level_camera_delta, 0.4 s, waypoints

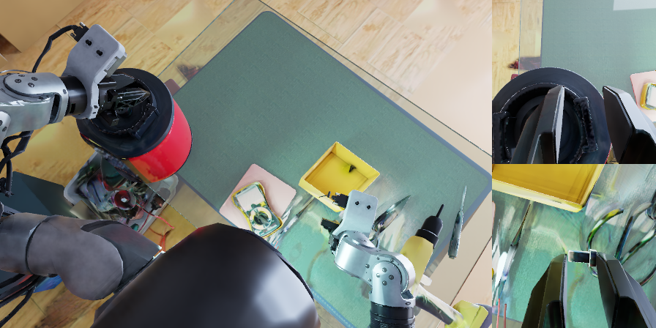R 191 682 59, 14 93 34, 93 0 -37, 20. L -171 465 256, 48 72 50, 71 0 -70, 29. Camera 765, 0 96 27, 100 0 0

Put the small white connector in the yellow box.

R497481580506503497480 L500500500500500500501
